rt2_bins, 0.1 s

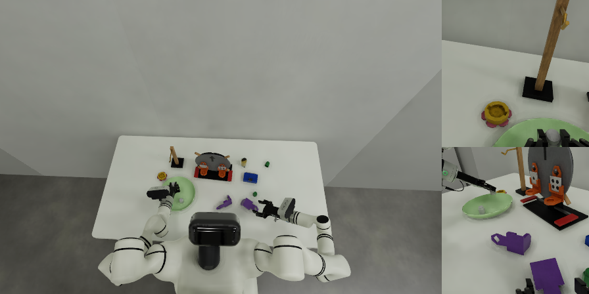R 268 -222 71, 41 74 -53, 82 -55 -14, 55. L 396 213 69, 80 -2 -60, 6 -99 11, 21. Camera -86 -41 1330, 49 0 -87, -2 -100 -1

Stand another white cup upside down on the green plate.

0 129 129 125 126 122 133 12 127 128 122 131 127 126 187
